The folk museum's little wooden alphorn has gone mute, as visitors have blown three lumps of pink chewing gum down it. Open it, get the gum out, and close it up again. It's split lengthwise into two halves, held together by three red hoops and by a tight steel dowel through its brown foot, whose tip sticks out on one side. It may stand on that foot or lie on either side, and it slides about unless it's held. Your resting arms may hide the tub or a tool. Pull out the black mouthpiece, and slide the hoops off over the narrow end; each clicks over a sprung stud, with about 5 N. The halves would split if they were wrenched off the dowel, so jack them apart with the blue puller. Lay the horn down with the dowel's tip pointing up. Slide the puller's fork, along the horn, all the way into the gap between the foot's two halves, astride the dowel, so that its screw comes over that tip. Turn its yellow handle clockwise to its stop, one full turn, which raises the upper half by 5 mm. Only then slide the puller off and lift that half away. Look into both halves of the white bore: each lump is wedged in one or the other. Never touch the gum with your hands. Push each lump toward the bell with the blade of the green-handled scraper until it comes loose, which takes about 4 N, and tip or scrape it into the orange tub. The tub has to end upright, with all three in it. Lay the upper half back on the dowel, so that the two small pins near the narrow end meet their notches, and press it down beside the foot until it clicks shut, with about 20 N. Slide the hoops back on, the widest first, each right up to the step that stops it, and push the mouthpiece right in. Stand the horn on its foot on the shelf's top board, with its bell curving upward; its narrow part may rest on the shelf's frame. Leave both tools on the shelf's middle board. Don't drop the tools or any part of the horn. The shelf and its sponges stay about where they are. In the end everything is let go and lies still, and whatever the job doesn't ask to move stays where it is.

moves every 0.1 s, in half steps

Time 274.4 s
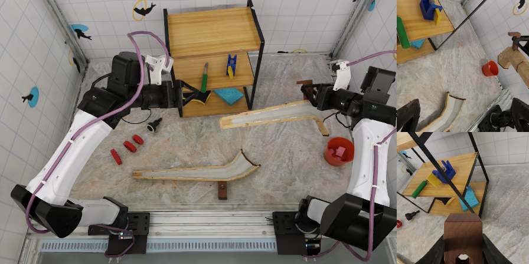C560 R573660376446542573583538539030 L489648364575551542566438457084

R473424498549510492490
R476416500555514492490
R470414492560516491490 L518494494495508490500
R468400488567516492490 L538488490490514481500
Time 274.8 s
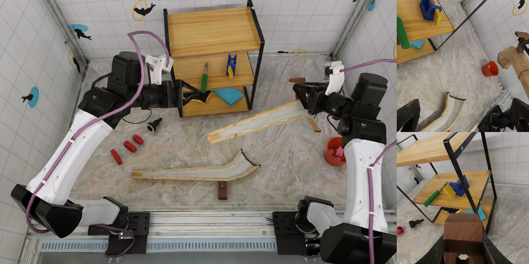C560 R566653373446529579583529547030 L490648364576551541565437457084

R475390486572518496490 L558484484482522472500
R479388487574520497490 L573478476477530465500
R483388483575522501490 L583472468473536461500
R486384480575522504490 L585466462471540457500
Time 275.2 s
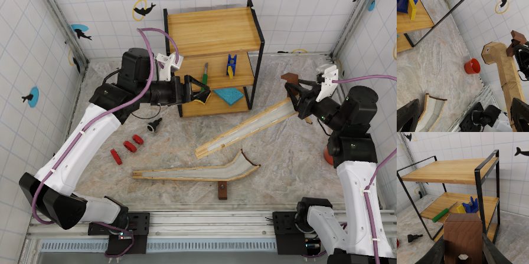C560 R557645369445510583583514554030 L499647364585543529552425459084

R491382474577522508490 L581462461470542458500
R493376468579522512490 L578458461471542460500
R497376461579522515490 L574460460470544461500
R501374453581522517490 L571456461472544462500
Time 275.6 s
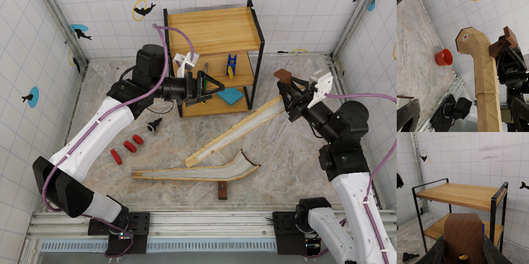C560 R551638365444492582582503557030 L509645362594532512534414463084

R505378449579520518490 L565450458473546464500
R509386447575520520490 L556450459476544466500
R515400452565520519490 L543454463481538473500
R518412457555520518490 L534454466485534477500
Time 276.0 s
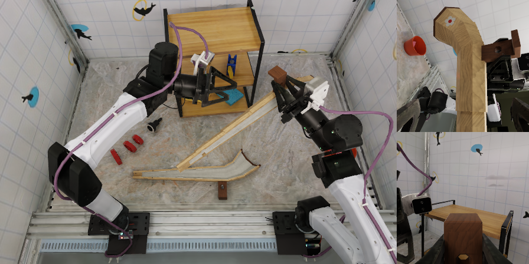C560 R545630360443472577581491557030 L519642360598517492514405472084

R524422463547518519490 L530456468487532481500
R526432464541518520490 L528462471487530484500
R526440467536516520490 L523468473490526487500
R528444471531516519490 L514474475492522491500
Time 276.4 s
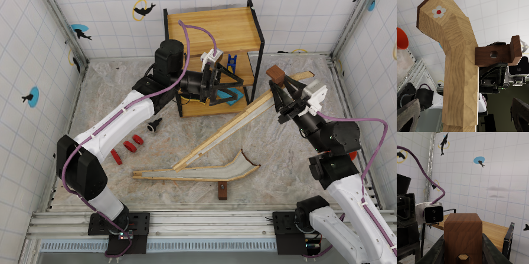C560 R543627358442465574581487557030 L524639358598509482505403477084

R532446472528516519490 L512478476494520492500
R535448475526516519490 L514484480492518493500
R534450476526516519490 L518490482493518496500
R534450476524516518490 L518492482493518496500
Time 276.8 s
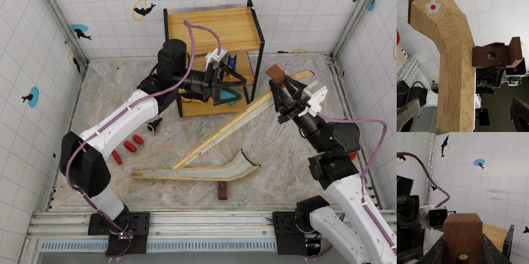C560 R543627358443464574582486556030 L526638358597506477501402479084

R534452476524516518490 L512492484494516498500
R532452478523514517490 L504490483497514497500
R529456485521512515490 L502488483498512499500
R522464490516510512490 L500488484498510499500
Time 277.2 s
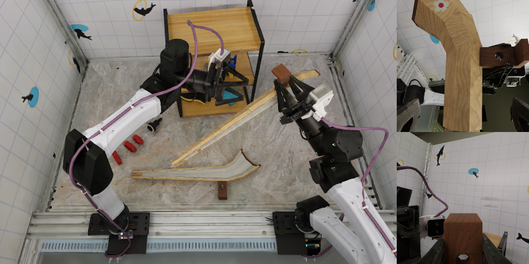C560 R546623356448457574584487552030 L527638357597505475500402481084

R515474495511508509490 L502490486498510499500
R510482495508504507490 L502494486498508499500
R503490497 L502496489498508499500
R500496497 L501498490
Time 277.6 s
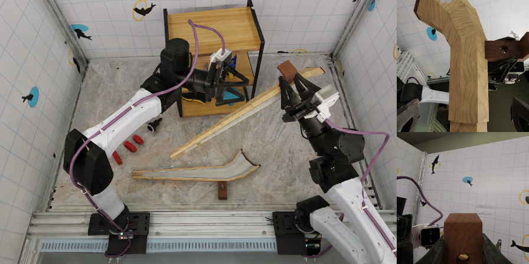C560 R548620355452451573587487548030 L527637356596504472499402481084

L501498496
R496506502
R496506502
R496506502
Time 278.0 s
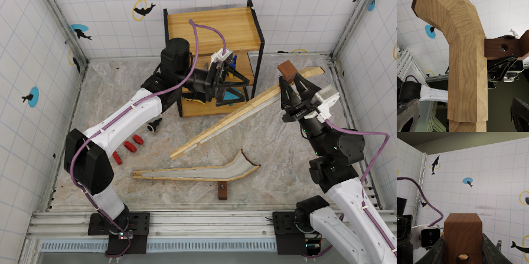C560 R548620355452451573586487549030 L527637356595504470498402481084

R499504502
R499504502
R499504502
R499504502
R499504502
L516500490500504500500
R499504502 L533500480500508500500
R499504502 L543500474503512500500
R499502502 L539500479503510500500
